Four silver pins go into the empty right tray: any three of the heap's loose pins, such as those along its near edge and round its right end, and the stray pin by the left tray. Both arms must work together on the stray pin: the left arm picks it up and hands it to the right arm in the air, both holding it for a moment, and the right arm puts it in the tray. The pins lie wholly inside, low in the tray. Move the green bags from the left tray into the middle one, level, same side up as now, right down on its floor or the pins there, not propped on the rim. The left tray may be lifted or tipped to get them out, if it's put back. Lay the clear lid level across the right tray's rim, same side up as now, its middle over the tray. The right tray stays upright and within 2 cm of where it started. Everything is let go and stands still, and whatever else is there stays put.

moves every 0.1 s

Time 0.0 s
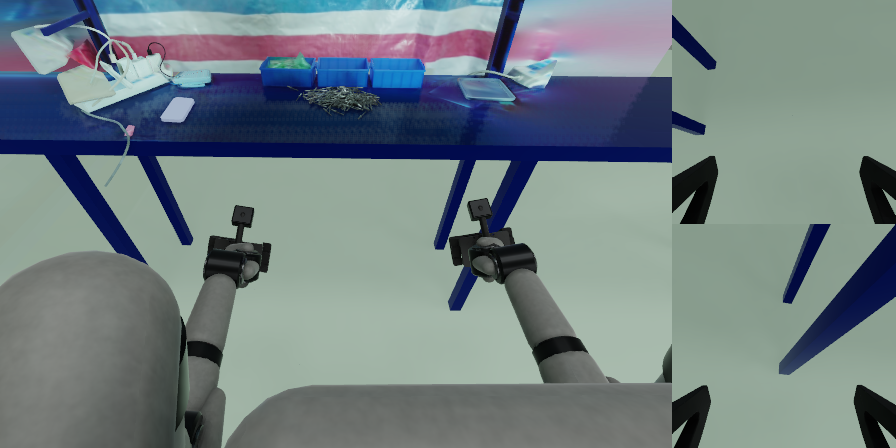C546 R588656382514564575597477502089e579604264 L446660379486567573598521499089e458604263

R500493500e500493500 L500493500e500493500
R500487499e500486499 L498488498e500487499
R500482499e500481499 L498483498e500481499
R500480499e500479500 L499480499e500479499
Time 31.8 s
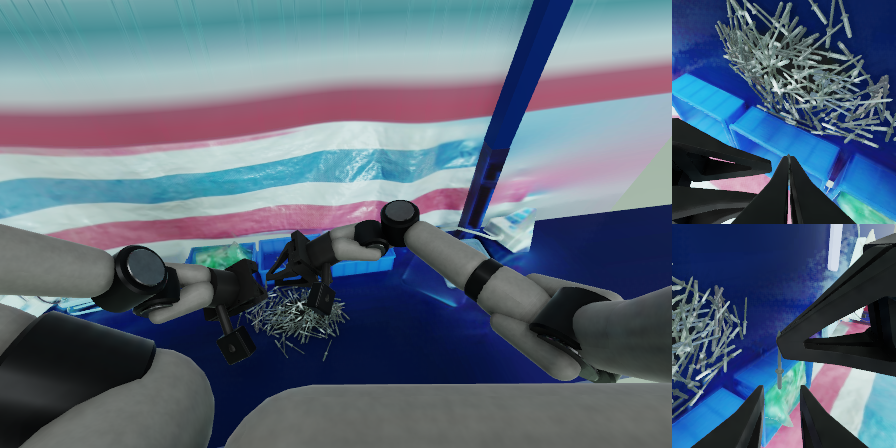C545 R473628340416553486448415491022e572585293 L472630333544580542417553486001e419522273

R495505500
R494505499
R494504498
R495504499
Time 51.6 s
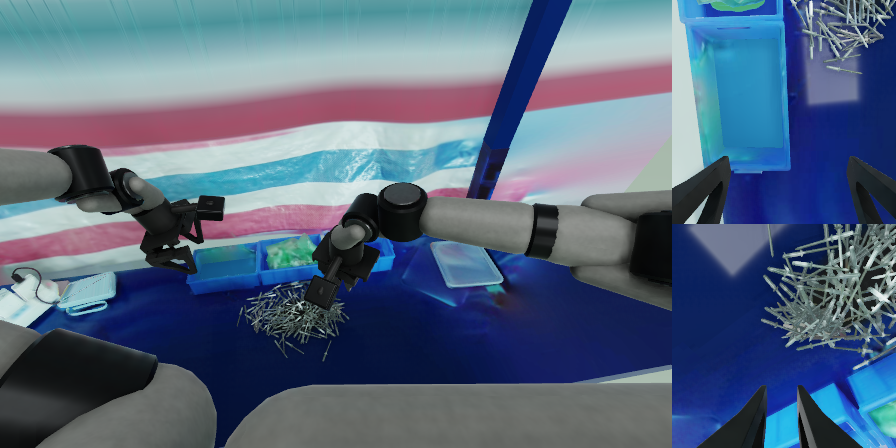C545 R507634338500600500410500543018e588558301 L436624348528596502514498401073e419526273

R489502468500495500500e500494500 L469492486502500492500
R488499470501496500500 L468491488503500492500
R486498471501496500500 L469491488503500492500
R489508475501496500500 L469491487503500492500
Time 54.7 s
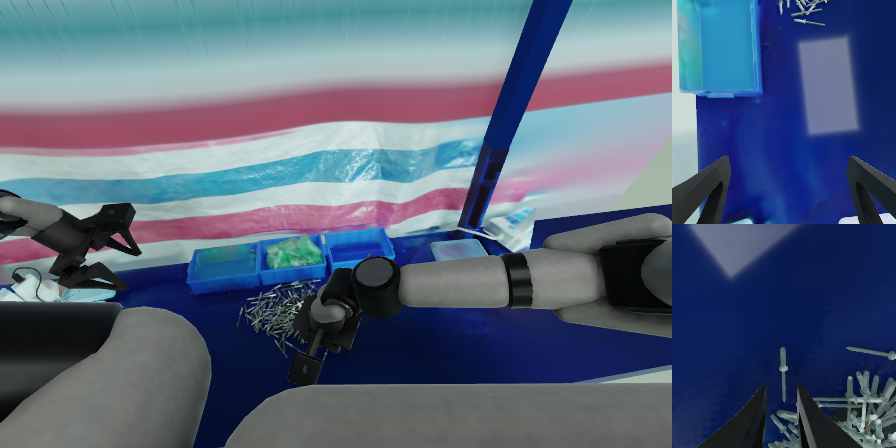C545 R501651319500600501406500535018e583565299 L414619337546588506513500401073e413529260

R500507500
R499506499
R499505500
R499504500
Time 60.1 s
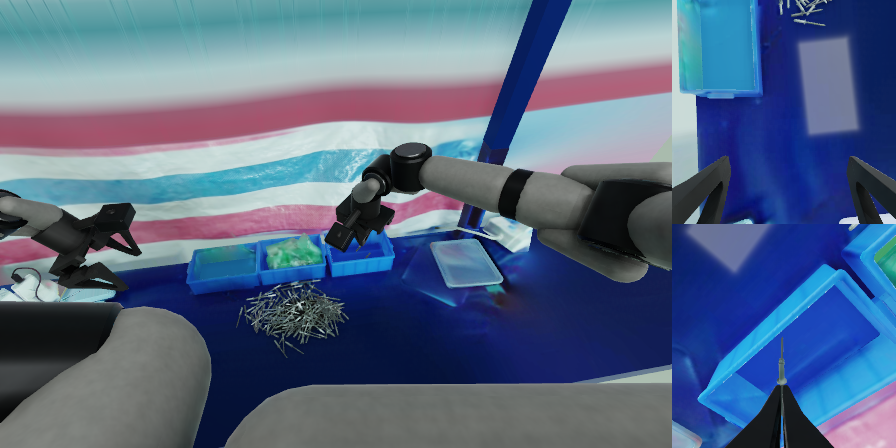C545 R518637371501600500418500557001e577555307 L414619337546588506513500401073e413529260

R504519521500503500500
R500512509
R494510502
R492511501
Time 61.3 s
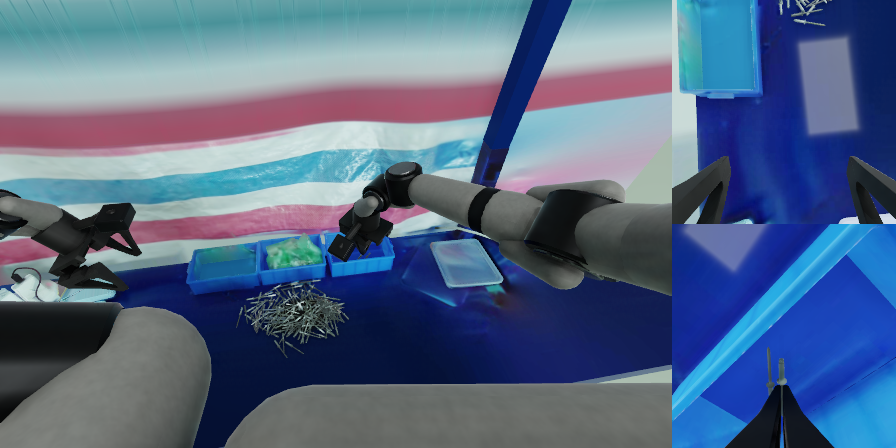C545 R520650375501600500419501559001e566561308 L414619337546588506513500401073e413529260

R497501500
R497499500
R498499501
R498499501
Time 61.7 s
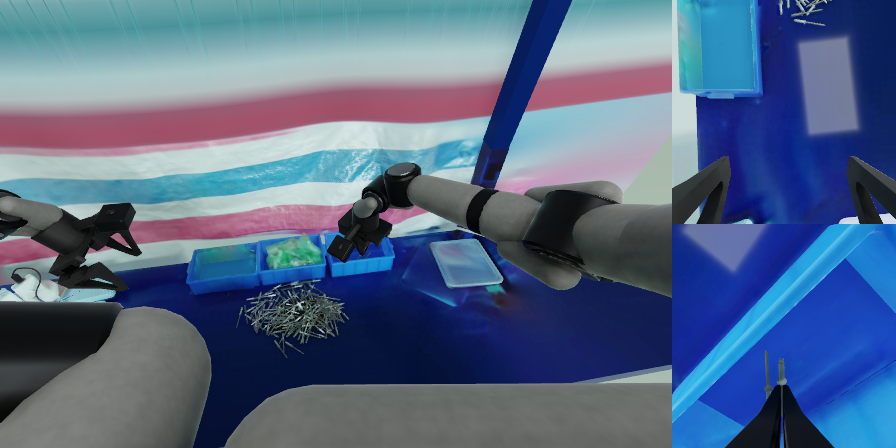C545 R519650375501600500419501559001e566561308 L414619337546588506513500401073e413529260

R498499501
hold
R499500501500500501516
R499500501500500501516
R500500500500500500510
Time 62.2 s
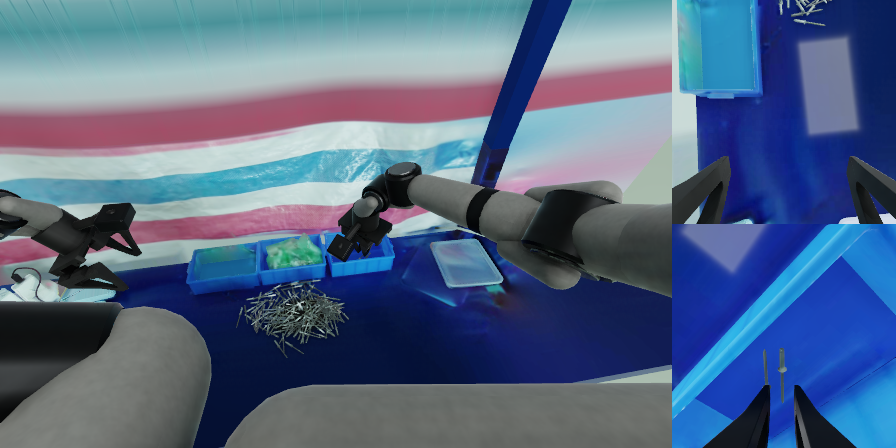C545 R519650375500600500419500559015e566561308 L414619337546588506513500401073e413529260

hold
hold
hold
R500480500
R500460500
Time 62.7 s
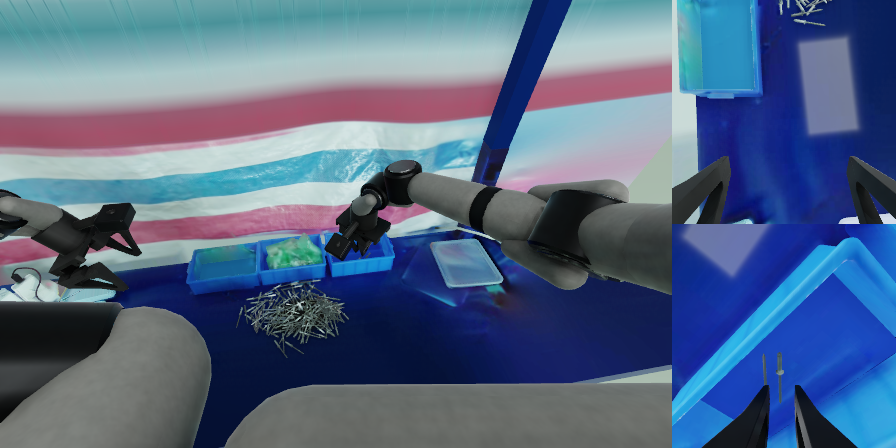C545 R517646373499600499419500558015e568560308 L414619337546588506513500401073e413529260

R494454498502498499500
R490461493502496498500
R480482482501493498500
R475497480502493499500
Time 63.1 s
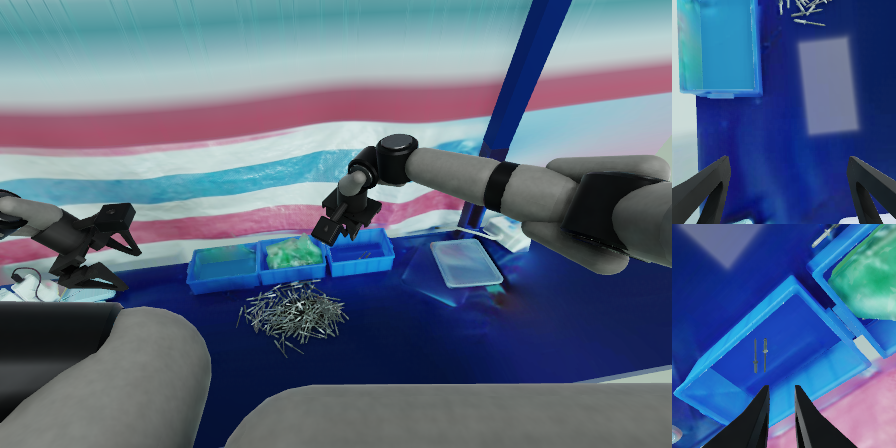C545 R510632370500600502415498552015e573554308 L414619337546588506513500401073e413529260

R475503480501493499500
R473502480501493499500
R470502479502492498500
R468502477502492499500
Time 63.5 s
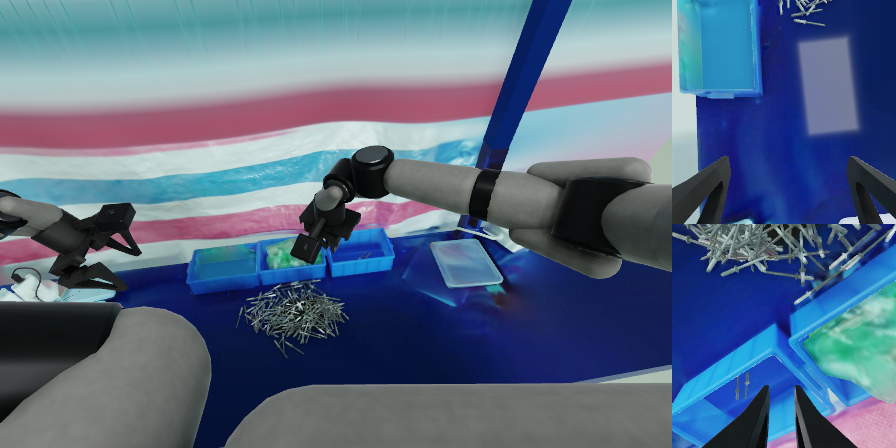C545 R499632362501600505410499543015e570555308 L414619337546588506513500401073e413529260

R469502478502492499500
R470502479502492499500
R470502478501492499500
R469502478501492499500
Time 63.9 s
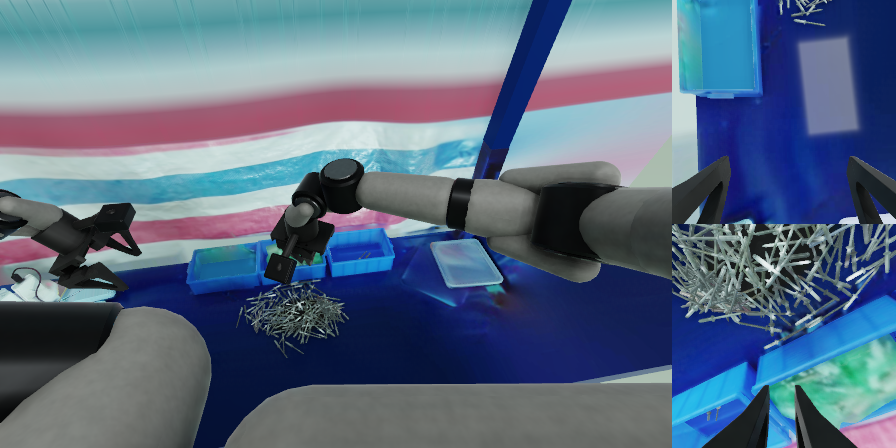C545 R487633353501600507406498533015e565557308 L414619337546588506513500401073e413529260

R469502478502493499500
R469502478502493499500
R469502478502492499500e479498501
R469501479502492499500e477497500
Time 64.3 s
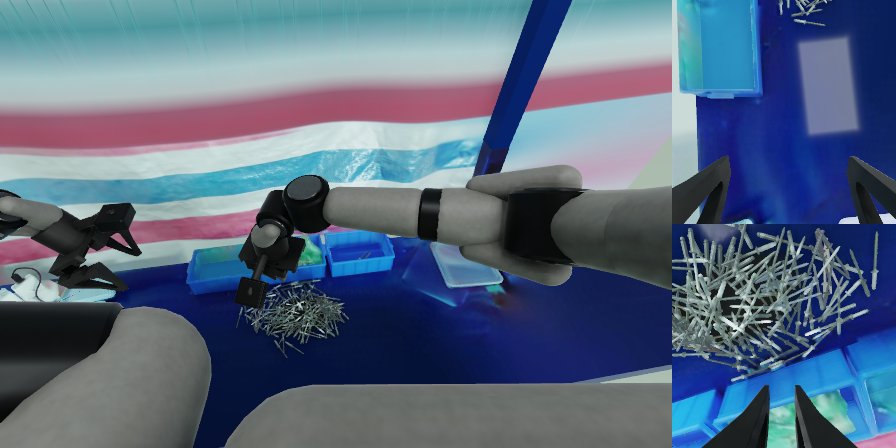C545 R475634344501600509402499522015e557557308 L414619337546588506513500401073e413529260

R470500481502493499500
R469499482502493500500
R470501480502492499500
R471503478502492499500
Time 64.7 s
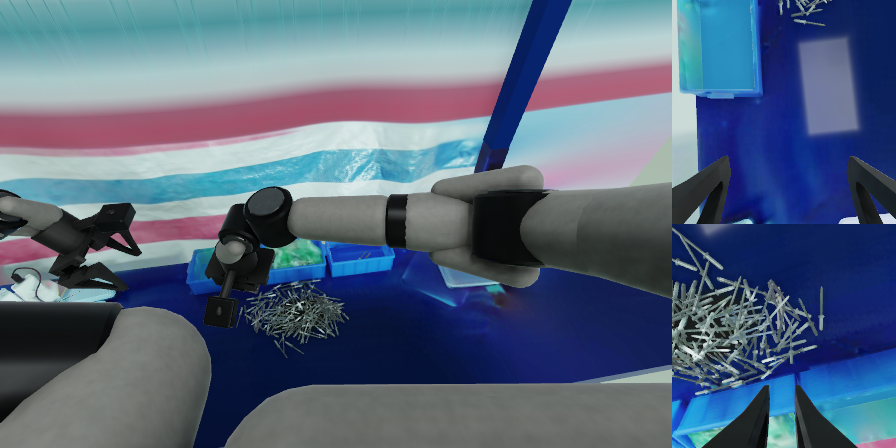C545 R463633337500599512401499513015e548557307 L414619337546588506513500401073e413529260

R474511480502493499500
R479517484501494499500
R484519488500495499500
R490511492500497500500
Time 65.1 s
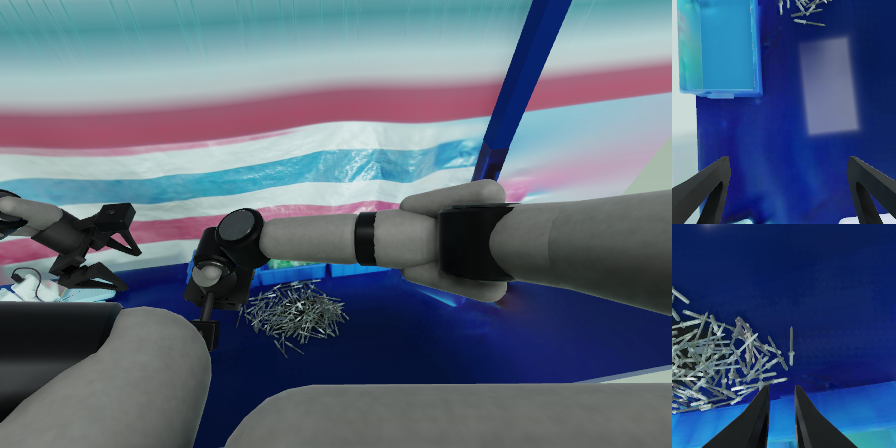C545 R456638331501599514400500506015e541560304 L414619337546588506513500401073e413529260

R494511495
R498513498
R501516498
R500513499
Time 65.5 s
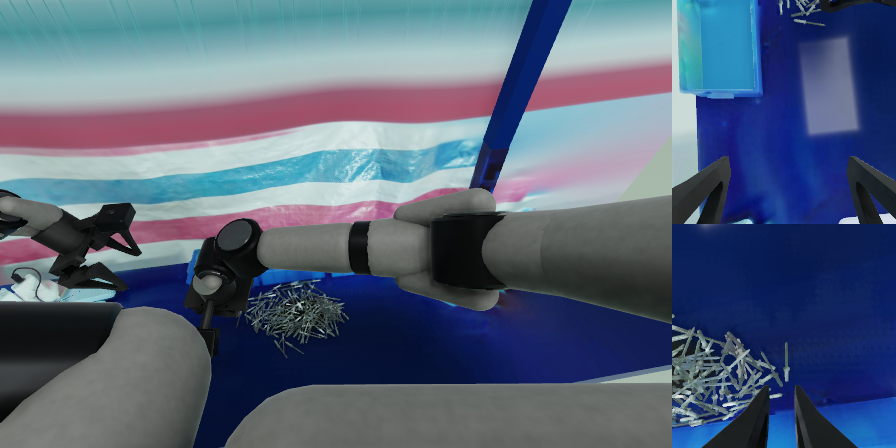C545 R455643331500599514400500505015e539561303 L414619337546588506513500401073e413529260

R499510499
R499509498
R500510498
R500510498
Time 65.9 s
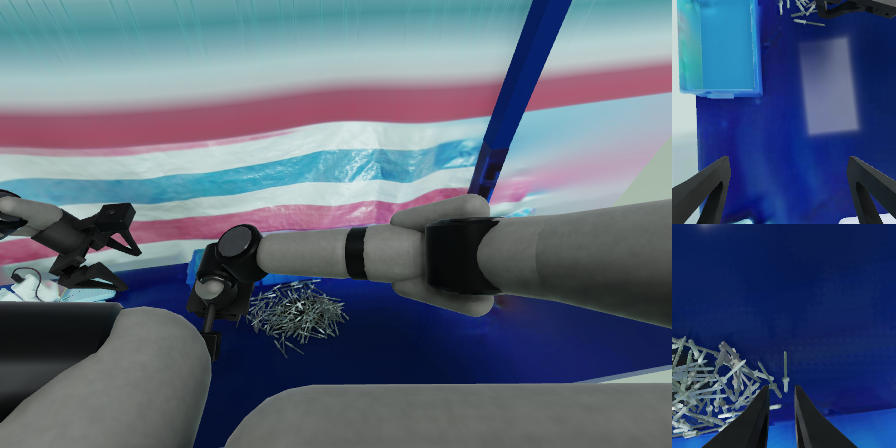C545 R455646331500599514400500505015e538562302 L414619337546588506513500401073e413529260

R499508498
R499505498
R499502499
R500502499
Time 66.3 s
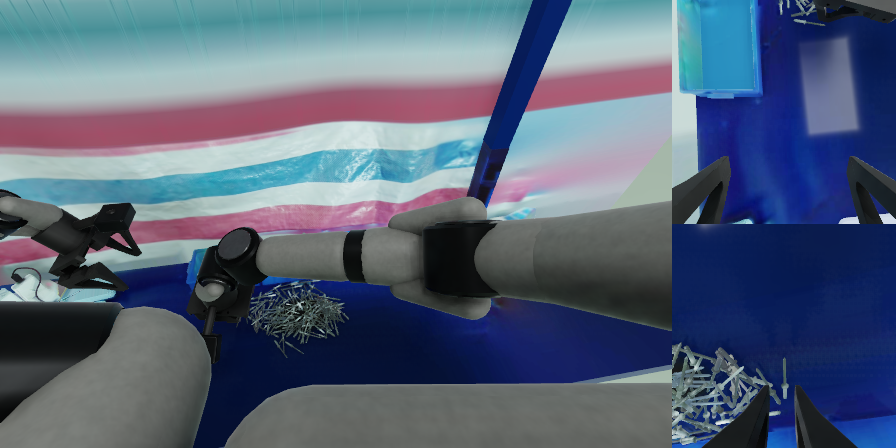C545 R455647330500599514400500505015e537563302 L414619337546588506513500401073e413529260

R500502499
R500502499
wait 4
R499506500
R498510500
R499509499
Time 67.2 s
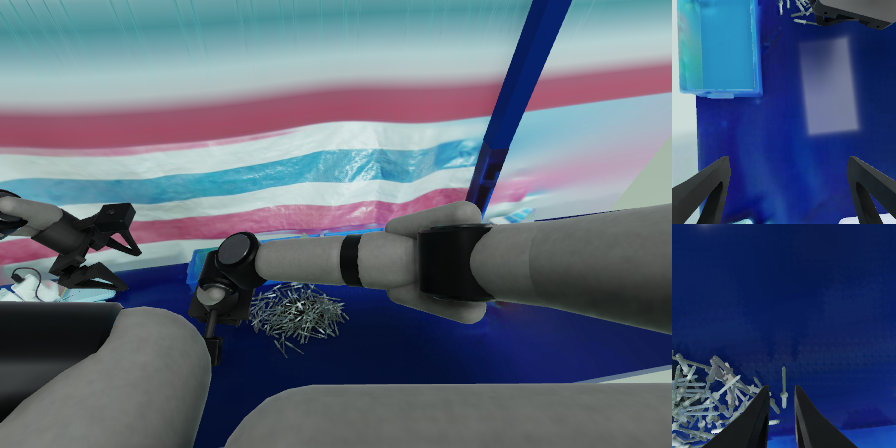C545 R455649330501599514400500505015e536563301 L414619337546588506513500401073e413529260

R498505499
R498505501
R499505501
R500504500
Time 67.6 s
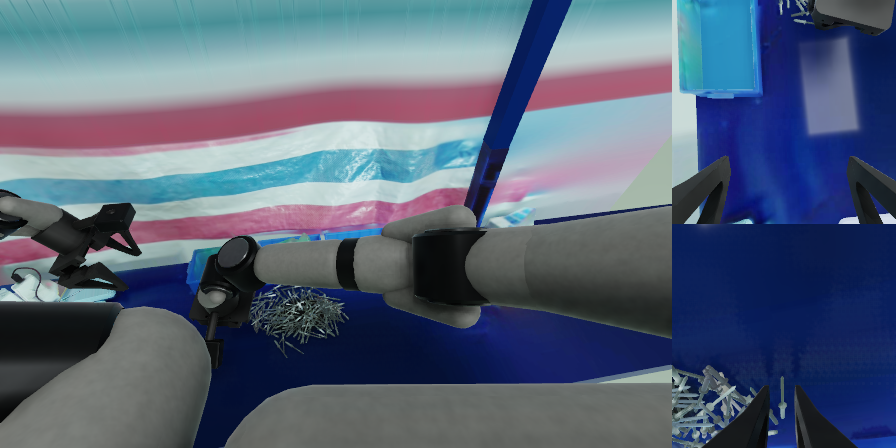C545 R454651331501599514400500504015e534564300 L414619337546588506513500401073e413529260

R499502500
R499503500
R500503501
R500503501
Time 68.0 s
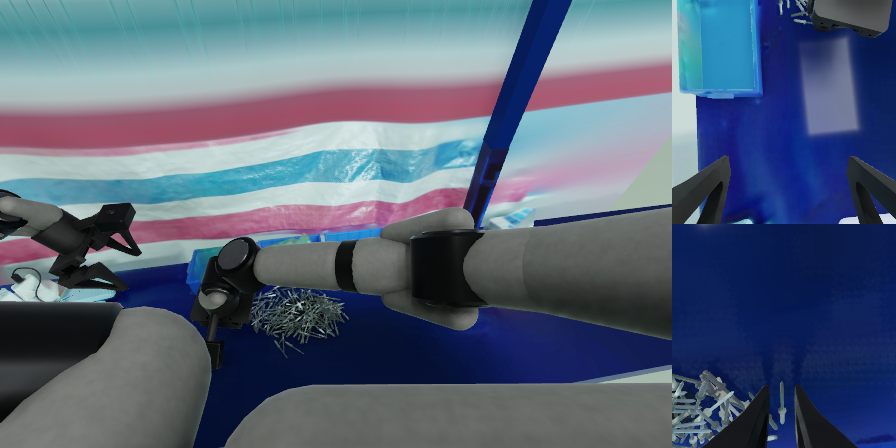C545 R454652331500599514400500504015e534564300 L414619337546588506513500401073e413529260

R500503500
R499503500e501507498
R500502500e501507498
hold
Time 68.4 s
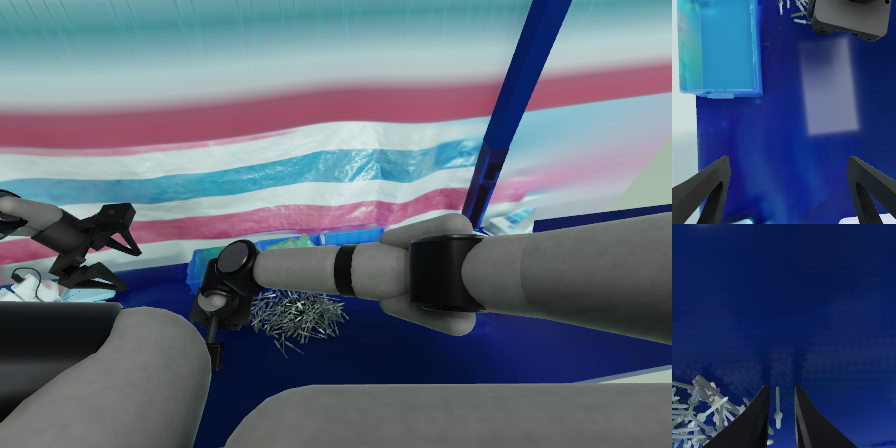C545 R454653330500599515400499503015e534566299 L414619337546588506513500401073e413529260

hold
R502501501
R502501501
hold
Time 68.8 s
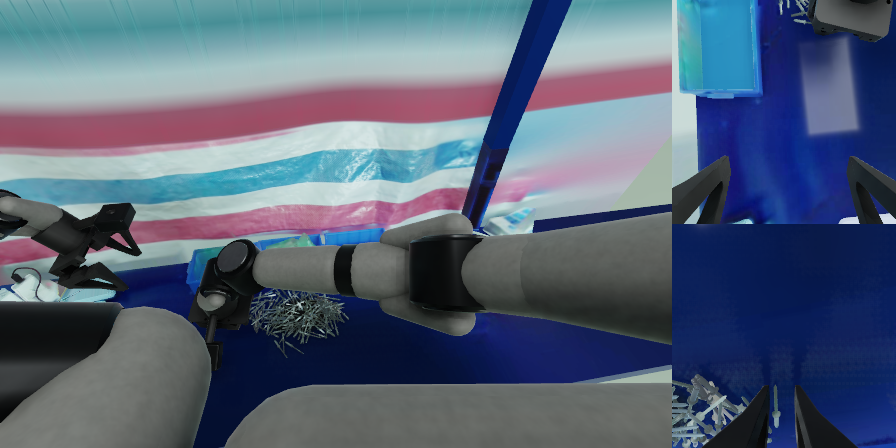C545 R454653330500599514400499504015e534566299 L414619337546588506513500401073e413529260

hold
hold
hold
hold
R500501500500500500495
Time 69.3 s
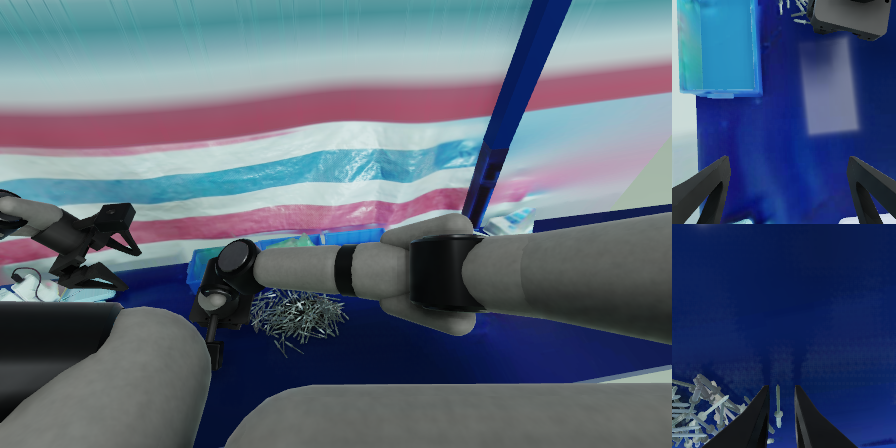C545 R454653331500599514400499504014e534566299 L414619337546588506513500401073e413529260

R500502500500500499495
R500501500500500500494
R500501500501500500495
R498500500501500500495
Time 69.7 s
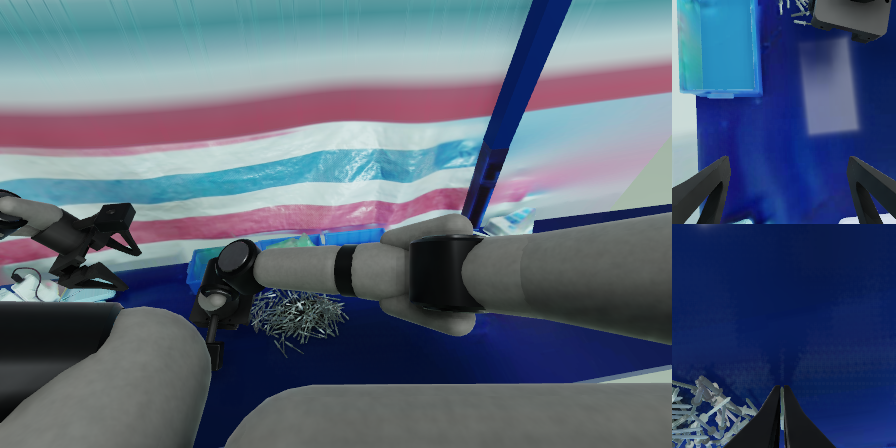C545 R454653330500599514400500504001e534566299 L414619337546588506513500401073e413529260

hold
hold
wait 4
R499483500
R498465500
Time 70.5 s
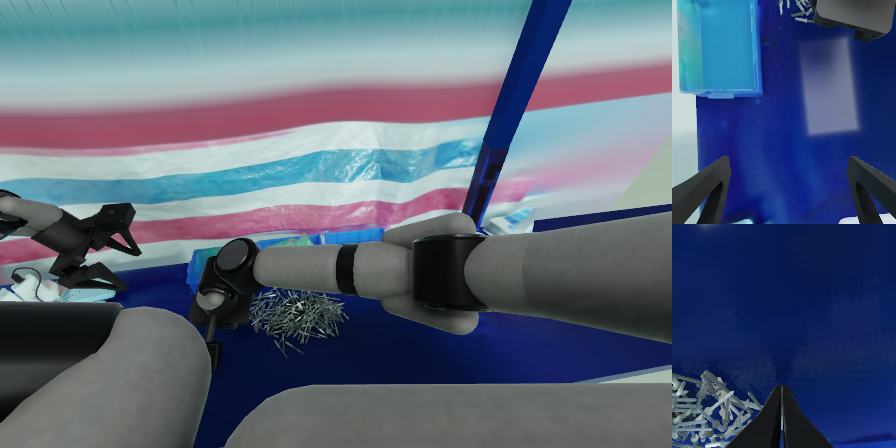C545 R454649330501599514400500504001e535565300 L414619337546588506513500401073e413529260

R504456507500501501500
R513459513499504501500
R529478522499508499500
R535493525499509499500
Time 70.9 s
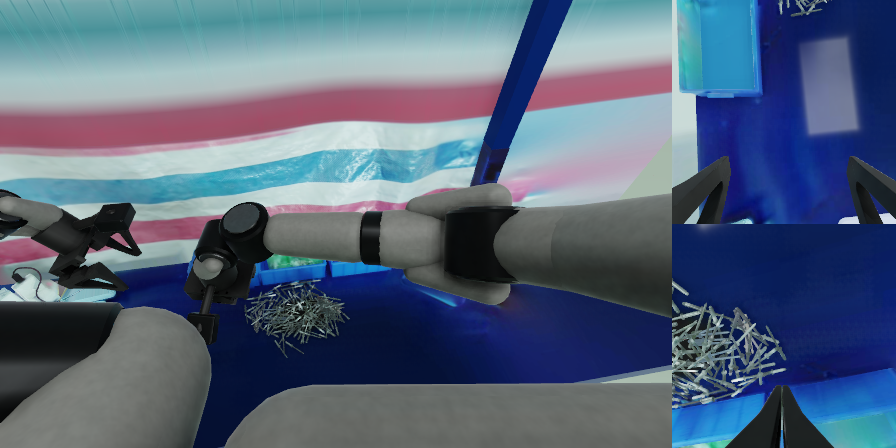C545 R458636334500599513400499510001e544561305 L414619337546588506513500401073e413529260

R535499523498509499500
R533497522498508500500
R531496521498508501500
R531497522498508501500
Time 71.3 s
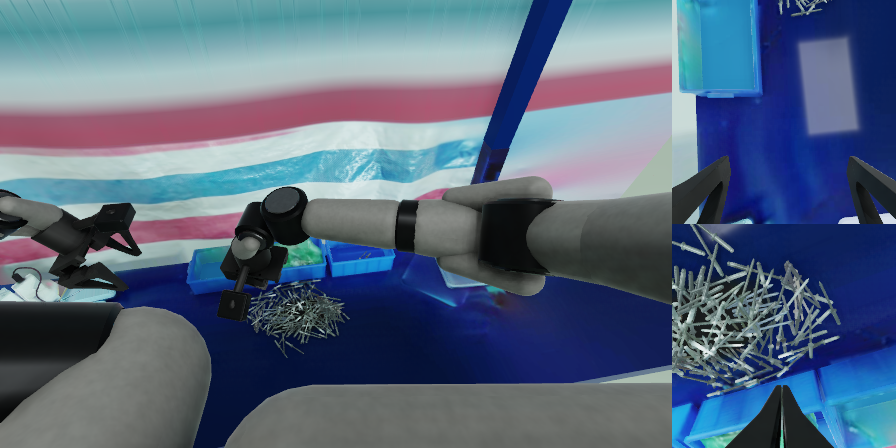C545 R471636342501599510402499521001e553560307 L414619337546588506513500401073e413529260

R532498522498509501500e520490504
R531496522498509501500e519489504
R530494523499508501500
R529495522498508501500
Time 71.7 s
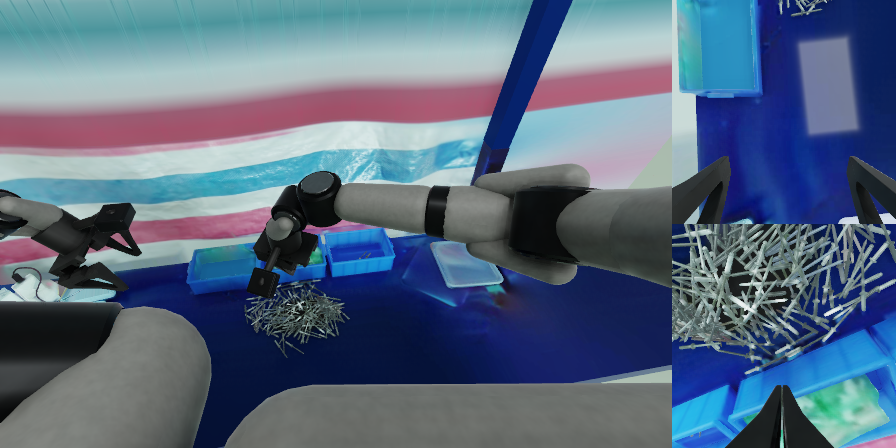C545 R483635351502600507406500533001e560557308 L414619337546588506513500401073e413529260

R530496522498508501500
R529496521499507501500
R531497522499508501500
R531497522498508502500
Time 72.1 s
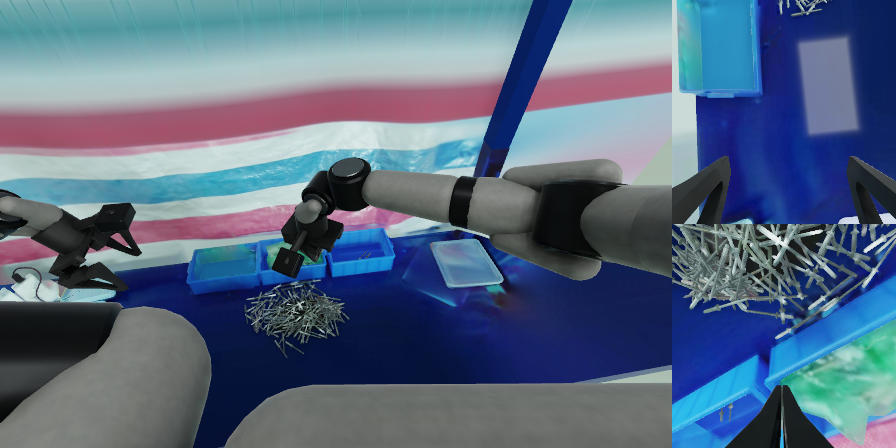C545 R495635359502600504410500543001e566556308 L414619337546588506513500401073e413529260

R531496523498508502500
R531497522498508501500
R530497522499508501500
R529497521499508501500
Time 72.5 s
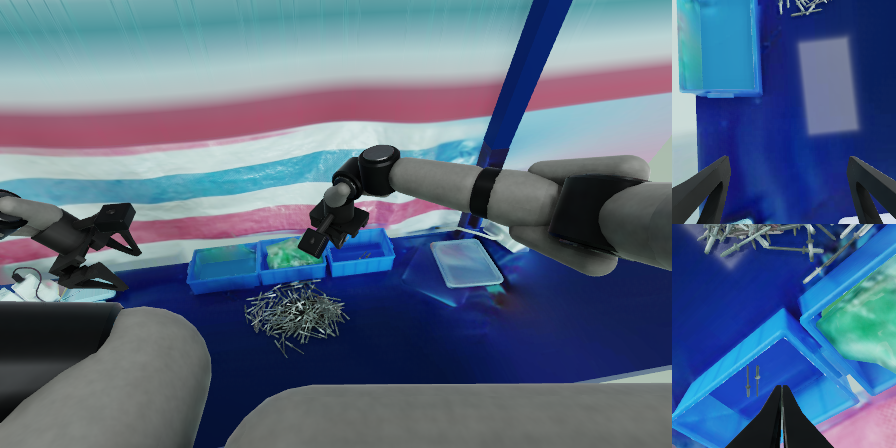C545 R507635367502600501415501553001e570555308 L414619337546588506513500401073e413529260

R524508518499506502500
R518518514499504502500
R512521508499503501500
R500512502
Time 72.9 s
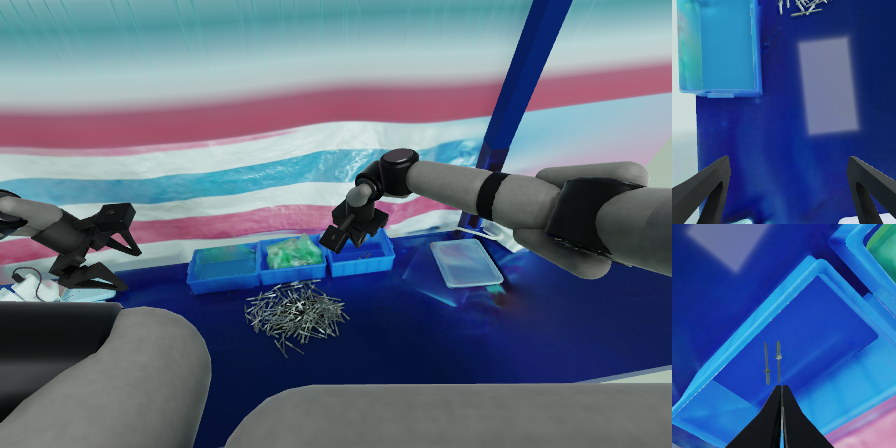C545 R516642372502600499419502559001e570556308 L414619337546588506513500401073e413529260

R494508501
R494509502
R497511501
R498511500
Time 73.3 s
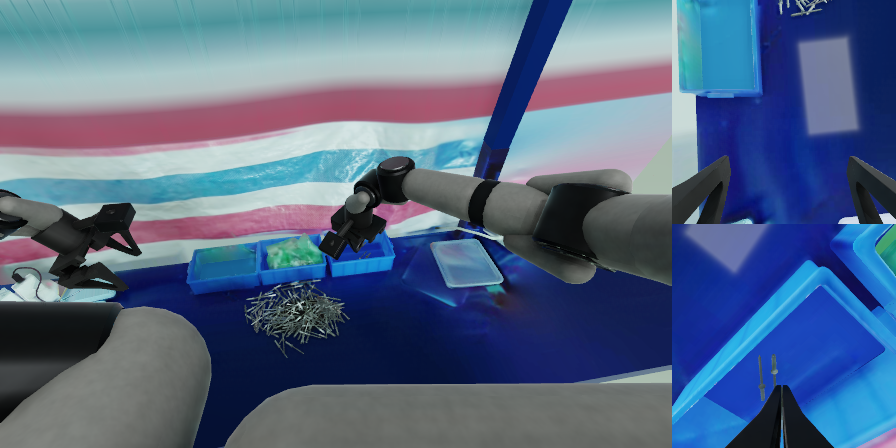C545 R516646373502600500419501559001e567558308 L414619337546588506513500401073e413529260

R496507501
R495505501
R496505501
R497506501
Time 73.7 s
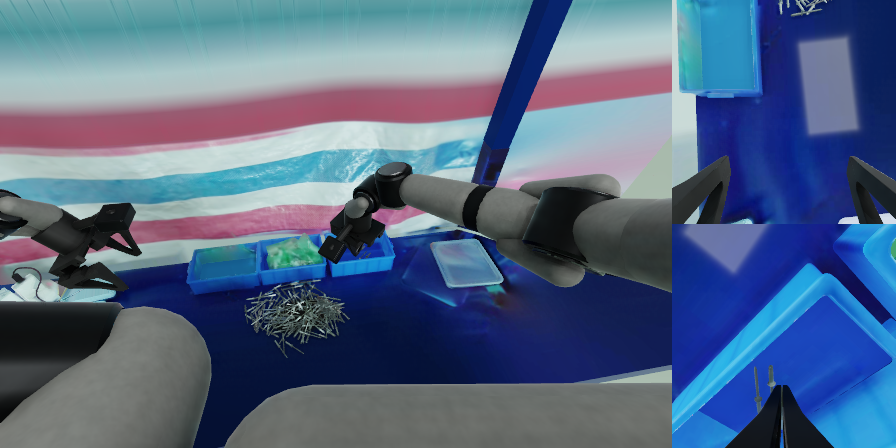C545 R515649373502600500419501559001e565559308 L414619337546588506513500401073e413529260

R497506501
R496503501
R496499501
R496497502
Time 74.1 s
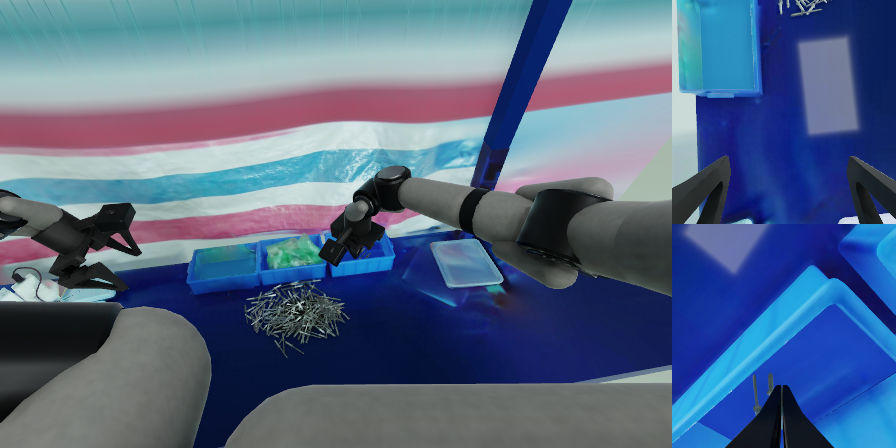C545 R515651372502600500419501559001e564560308 L414619337546588506513500401073e413529260

R497498502
R497497502
R497498502
R498498501
R498499501
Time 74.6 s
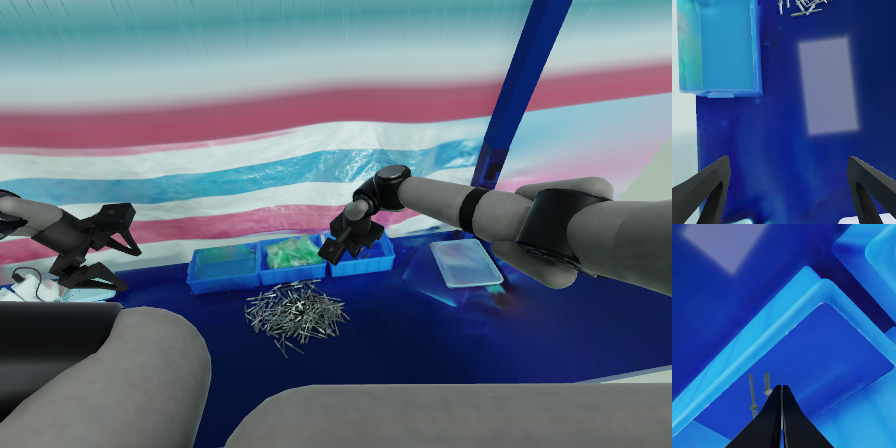C545 R515650373501600500419501559001e564560308 L414619337546588506513500401073e413529260

hold
hold
R499500500500500500515
R500500500500500500515
R500500500500500500510
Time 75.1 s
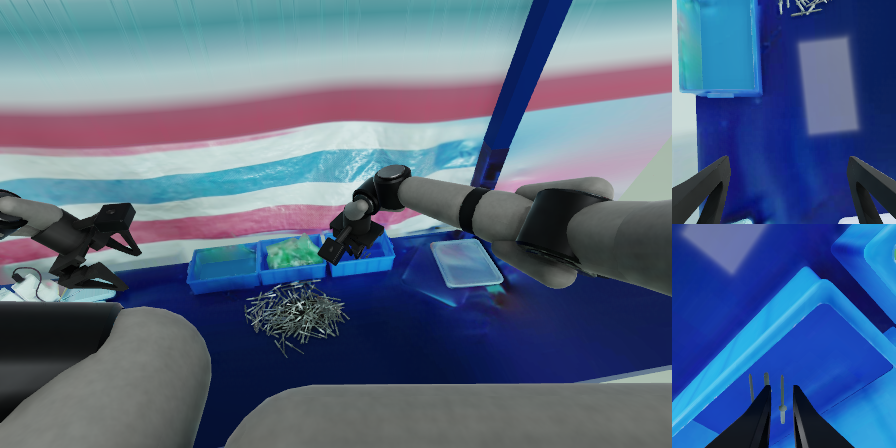C545 R515650373501600500419500559014e565560308 L414619337546588506513500401073e413529260

hold
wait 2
R501479500
R501458500
R500454497501494499500
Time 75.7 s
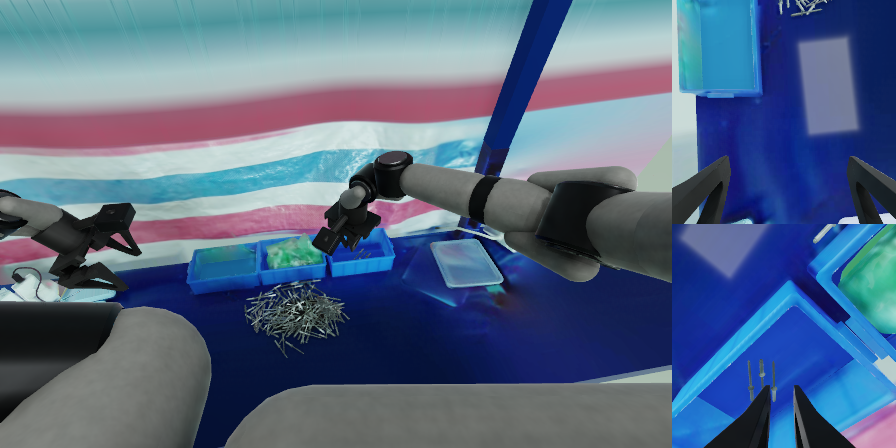C545 R511639372498600500417498556014e569557308 L414619337546588506513500401073e413529260

R502465490501489498500
R498487479499484498500
R496499476499482499500
R494503476500481499500
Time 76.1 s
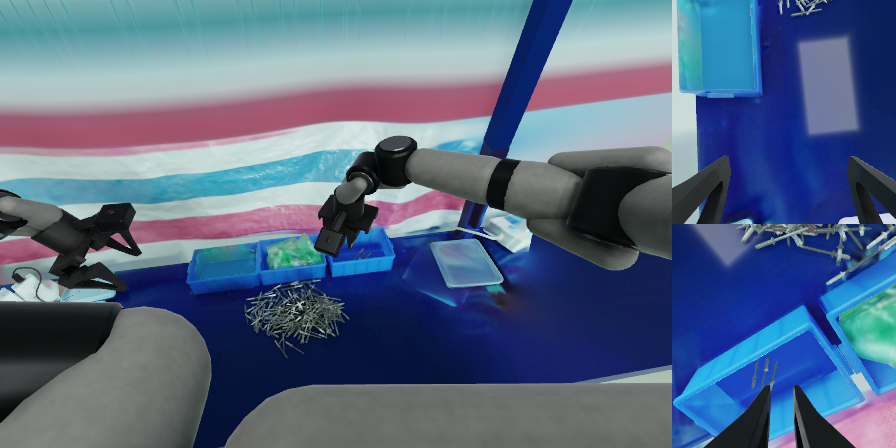C545 R509633364499600500407499536014e574552308 L414619337546588506513500401073e413529260

R493502477500481499500
R492500479501481499500
R492501479501481499500
R492502478501481499500
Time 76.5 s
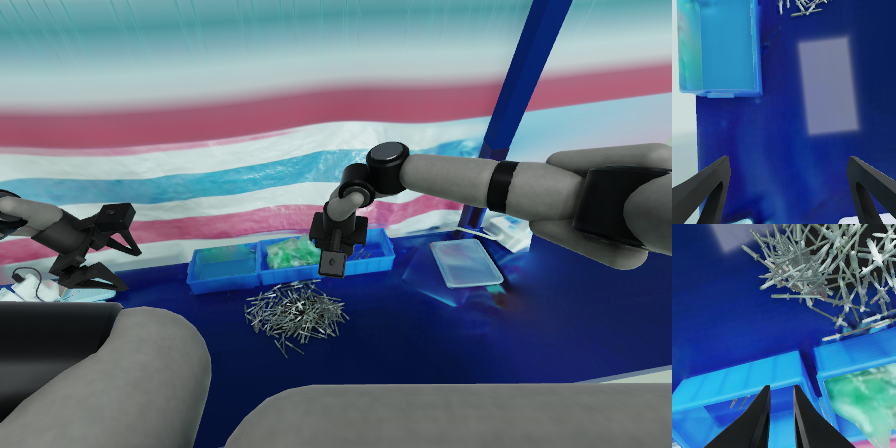C545 R505633354500600500400500509014e574551308 L414619337546588506513500401073e413529260

R491502479501481500500
R490500478500480500500
R491501478500481499500
R488501477501480500500
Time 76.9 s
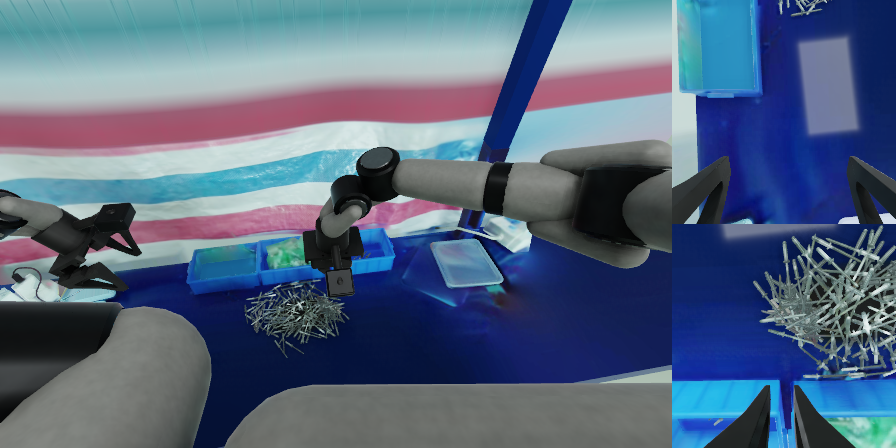C545 R501633345500600500402500482014e573551308 L414619337546588506513500401073e413529260

R486500476501480500500
R488501477501480500500
R488501477501480500500
R489501476500480499500
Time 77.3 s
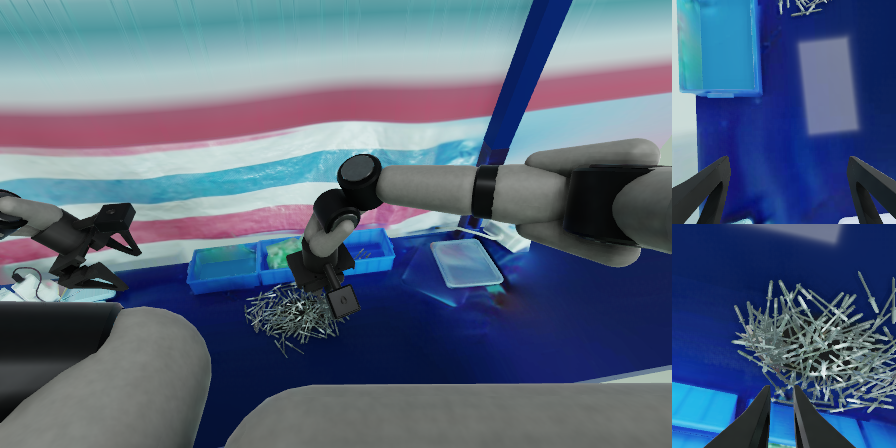C545 R497634335500600500411500455014e571551308 L414619337546588506513500401073e413529260

R488500476500480500500
R487500478501480500500
R488501477500480500500
R488502476500480500500
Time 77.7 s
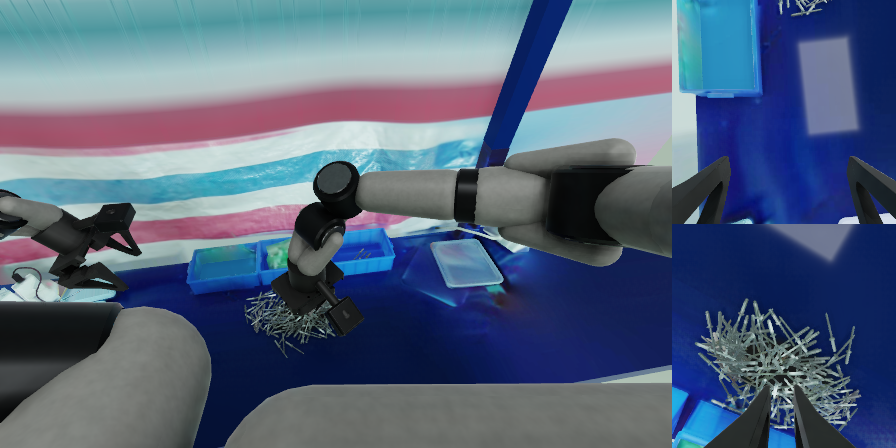C545 R492633326500600500427500432014e566551309 L414619337546588506513500401073e413529260

R488502475500480500500
R488511476500482500500
R489518479500485500500
R494518483499489499500
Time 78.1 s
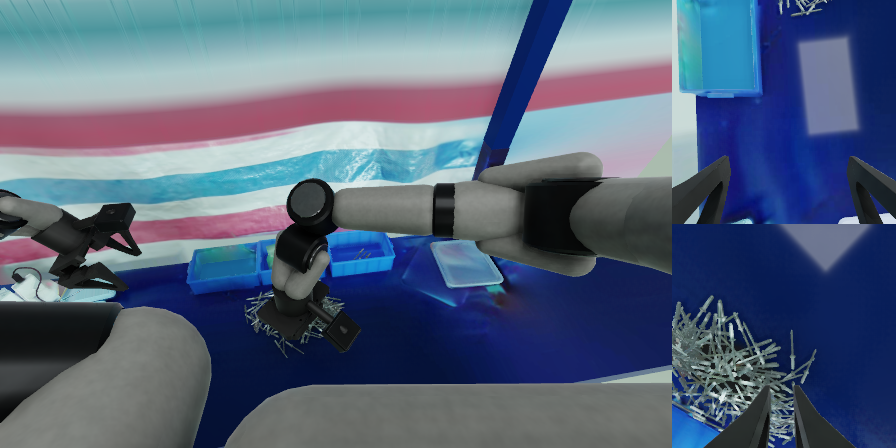C545 R488637318499600501445501416014e562555308 L414619337546588506513500401073e413529260

R499517492499495499500
R500517498
R501517498
R501513498
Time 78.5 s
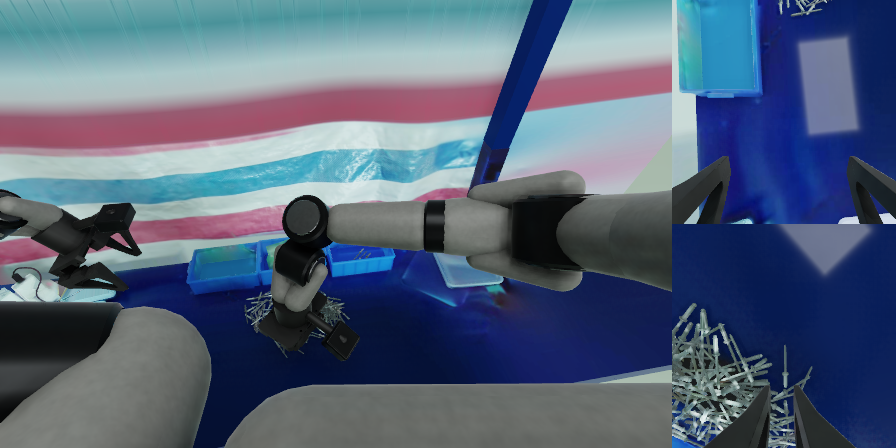C545 R487642317500600501447501415014e560559307 L414619337546588506513500401073e413529260

R500511498
R501510498
R501510498
R501510499
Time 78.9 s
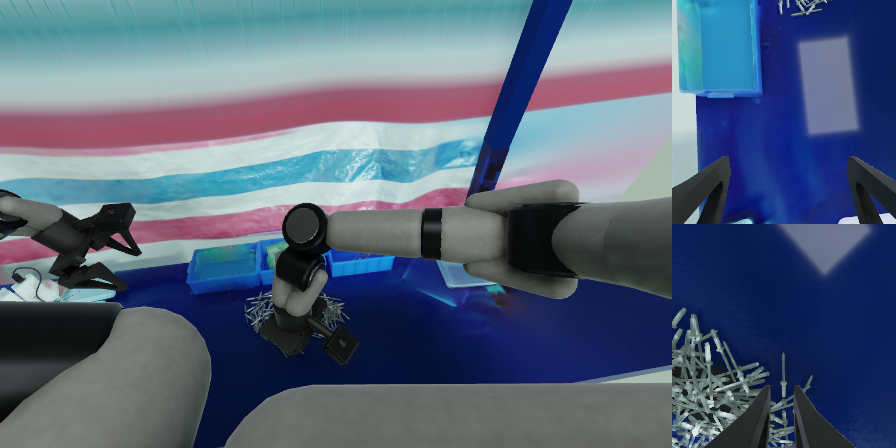C545 R487645317499600501447501415014e559561307 L414619337546588506513500401073e413529260

R501510499
R501506498
R501504498
R501503499
